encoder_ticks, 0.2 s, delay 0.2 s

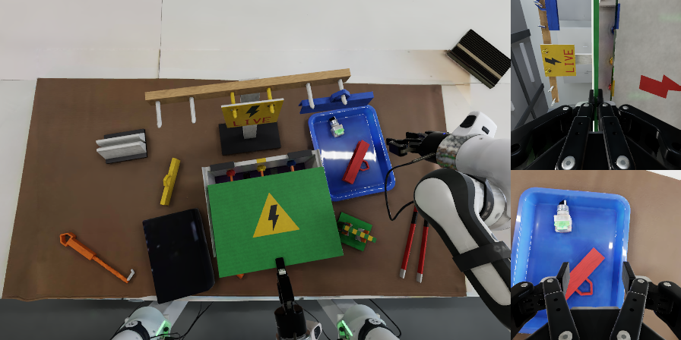R joints -8 0 5 -122 14 146 -30, 645 -420 208, 42 12 -90, 28 -96 0, 59. L joints 14 -53 -93 -132 45 131 -32, 301 -62 217, 98 16 -9, -8 -2 -100, 6. Camera 454 18 866, 15 -2 -99, 0 -100 2
1958,2043,2101,664,2212,3707,1712,59,2211,1442,989,550,2562,3534,1689,6

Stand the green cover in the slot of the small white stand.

1958,2043,2101,664,2212,3707,1712,60,1982,1441,1212,524,2574,3441,1845,0
